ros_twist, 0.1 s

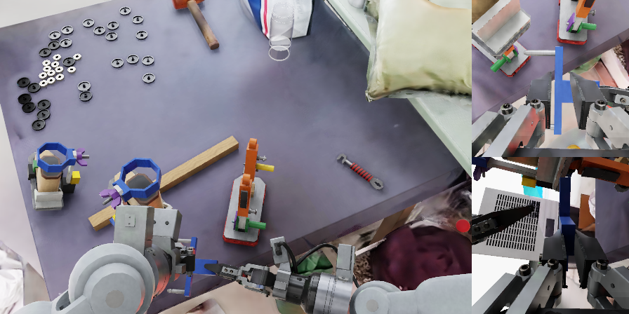R 407 -36 198, 66 74 -12, 9 -23 -97, 11. L 436 -5 240, 37 -39 -84, -52 -84 16, 20. Camera 107 52 1030, 50 -23 -84, -42 -91 0

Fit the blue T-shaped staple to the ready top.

right_twist: {linear: {x: 0.000, y: 0.000, z: 0.000}, angular: {x: 0.00, y: 0.00, z: 0.00}}
right_gripper: {position: 0.000}
left_twist: {linear: {x: 0.000, y: 0.000, z: 0.000}, angular: {x: -0.02, y: 0.01, z: 0.00}}
left_gripper: {position: 0.023}
